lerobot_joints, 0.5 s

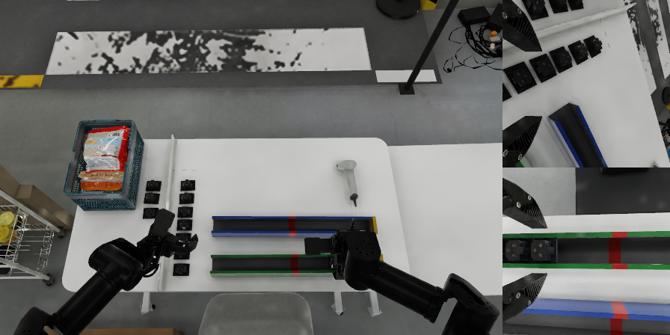R joints -34 -52 67 -110 23 55 66, 352 -263 73, 0 0 -100, 100 -4 0, 72. L joints -25 56 -50 -98 56 34 6, 482 234 84, 54 -30 -79, -49 -87 0, 94. Camera 70 6 1362, 45 0 -90, -4 -100 -1
{"right_j1.pos": -33.8, "right_j2.pos": -52.3, "right_j3.pos": 67.0, "right_j4.pos": -110.3, "right_j5.pos": 22.5, "right_j6.pos": 55.5, "right_j7.pos": 66.0, "right_grip.pos": 77, "left_j1.pos": -24.7, "left_j2.pos": 55.8, "left_j3.pos": -49.8, "left_j4.pos": -97.8, "left_j5.pos": 56.4, "left_j6.pos": 33.7, "left_j7.pos": 6.0, "left_grip.pos": 100}

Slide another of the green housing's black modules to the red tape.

{"right_j1.pos": -33.8, "right_j2.pos": -52.3, "right_j3.pos": 67.0, "right_j4.pos": -110.3, "right_j5.pos": 22.6, "right_j6.pos": 55.5, "right_j7.pos": 66.0, "right_grip.pos": 77, "left_j1.pos": -26.1, "left_j2.pos": 55.0, "left_j3.pos": -54.4, "left_j4.pos": -102.9, "left_j5.pos": 50.8, "left_j6.pos": 35.3, "left_j7.pos": 2.1, "left_grip.pos": 100}
